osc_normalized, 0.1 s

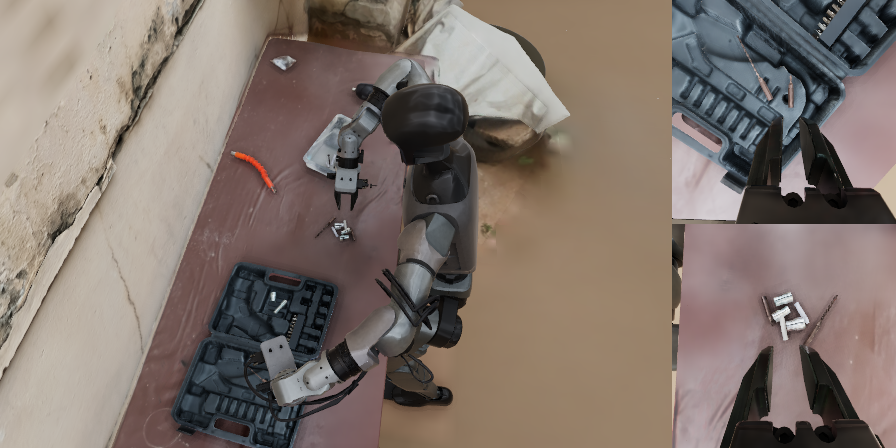R 190 -99 51, -5 50 -87, 100 8 -1, 23. L 224 370 72, 18 -29 -94, -85 -53 0, 14. Camera 73 674 1119, 10 -55 -83, -98 -19 1

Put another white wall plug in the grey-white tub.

[-0.004, 0.027, -0.034, 0.007, 0.001, 0.003, 0.56, 0.000, 0.000, 0.000, 0.000, 0.000, 0.000, 0.68]
